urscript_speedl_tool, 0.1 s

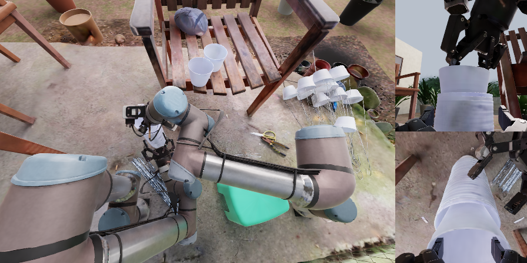R -220 520 261, -54 81 23, -39 0 -92, 67. L -196 581 211, -40 -31 86, 90 2 43, 88. Camera 844, 2 93 38, 100 -3 0

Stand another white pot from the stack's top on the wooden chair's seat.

speedl(in_tool([-0.028, 0.000, -0.040, 0.00, 0.00, 0.00]), a=5) # right
rq_move(1) # right
speedl(in_tool([0.000, 0.000, 0.000, 0.00, 0.00, 0.00]), a=5) # left
rq_move(0) # left
